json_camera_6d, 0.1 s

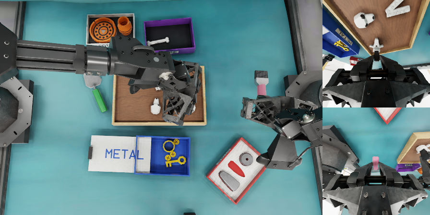R 263 -13 586, 3 -23 97, -100 -6 2, 18. L 80 -9 610, 36 33 87, 35 -92 20, 19. Camera 673, 0 -20 -98
{"right": {"position": [0.263, -0.013, 0.586], "rotation": [-0.059, 0.971, 0.231, -0.998, -0.065, 0.018], "gripper": 0.018}, "left": {"position": [0.080, -0.009, 0.610], "rotation": [-0.865, -0.228, 0.446, 0.346, -0.916, 0.204], "gripper": 0.019}}

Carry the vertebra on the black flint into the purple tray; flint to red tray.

{"right": {"position": [0.263, -0.013, 0.586], "rotation": [-0.059, 0.971, 0.232, -0.998, -0.065, 0.019], "gripper": 0.000}, "left": {"position": [0.079, -0.055, 0.584], "rotation": [-0.843, -0.267, 0.467, 0.388, -0.903, 0.185], "gripper": 0.000}}
